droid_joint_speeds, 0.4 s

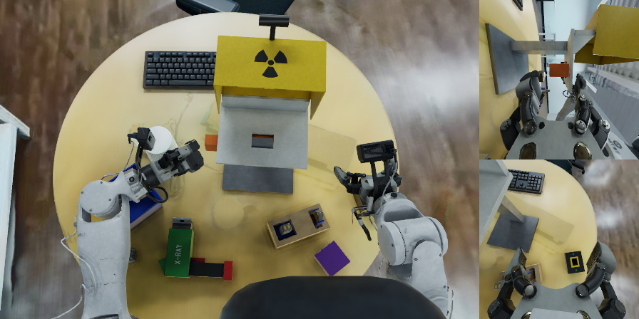R joints -88 -74 91 -127 -75 1 65, 460 -250 196, 82 10 -57, 14 -99 2, 120. L joints 68 -81 -96 -70 -10 -7 -70, 506 140 177, 50 -86 0, 1 0 100, 63. Camera 182 41 1030, 33 -1 -94, -2 -100 0

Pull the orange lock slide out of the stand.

[0.00, 0.00, 0.00, 0.00, 0.00, 0.00, 0.00, 0.00, -0.12, -0.10, 0.10, 0.11, 0.09, -0.03, 0.10, 0.48]
